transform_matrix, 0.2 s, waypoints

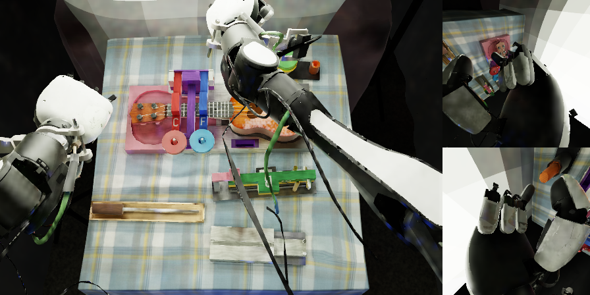R 627 -43 115, 4 -2 -100, -96 -28 -3, 31, tips 41 103 71, 45 51 82, 26 79 3, 39 82 -12, 57 74 -22. L 408 239 174, -9 2 -100, 96 -25 -9, 38, tips 22 -105 82, 24 -45 87, 19 -76 14, 35 -76 4, 52 -75 -7. Camera 151 -9 869, 34 3 -94, 1 -100 -3
right matrix: 0.281 -0.959 0.038 0.627 -0.959 -0.282 -0.021 -0.043 0.031 -0.031 -0.999 0.115; gripper: 0.031; thumb: 0.041 0.103 0.071; index: 0.045 0.051 0.082; middle: 0.026 0.079 0.003; ring: 0.039 0.082 -0.012; little: 0.057 0.074 -0.022
left matrix: 0.256 0.963 -0.090 0.408 0.967 -0.255 0.024 0.239 0.000 -0.093 -0.996 0.174; gripper: 0.038; thumb: 0.022 -0.105 0.082; index: 0.024 -0.045 0.087; middle: 0.019 -0.076 0.014; ring: 0.035 -0.076 0.004; little: 0.052 -0.075 -0.007

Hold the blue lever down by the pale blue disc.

right matrix: 0.253 -0.966 0.050 0.533 -0.967 -0.255 -0.031 -0.130 0.042 -0.040 -0.998 0.141; gripper: 0.043; thumb: 0.041 0.105 0.071; index: 0.045 0.049 0.082
left matrix: 0.262 0.961 -0.088 0.408 0.965 -0.261 0.024 0.238 0.000 -0.092 -0.996 0.174; gripper: 0.044; thumb: 0.023 -0.104 0.082; index: 0.024 -0.045 0.086
